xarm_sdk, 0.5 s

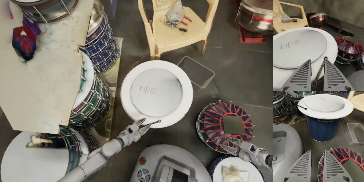R 461 -179 113, 14 60 -79, 98 -21 1, 42. L 391 300 120, 72 -35 -60, -40 -91 6, 43. Base. Camera 261 224 1204, 27 20 -94, 39 -92 -8
right.set_servo_cartesian([460.6, -179.4, 113.2, 179.2, -37.9, 78.1])
right.set_gripper_position(295)
left.set_servo_cartesian([391.4, 299.8, 120.4, 174.7, -53.2, -19.6])
left.set_gripper_position(302)
base.move(0.0, 0.0, 0.0)

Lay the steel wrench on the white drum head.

right.set_servo_cartesian([460.6, -179.4, 113.2, 179.3, -37.8, 78.1])
right.set_gripper_position(304)
left.set_servo_cartesian([390.6, 276.7, 101.2, 174.7, -51.8, -29.5])
left.set_gripper_position(309)
base.move(0.0, 0.1, 0.0)
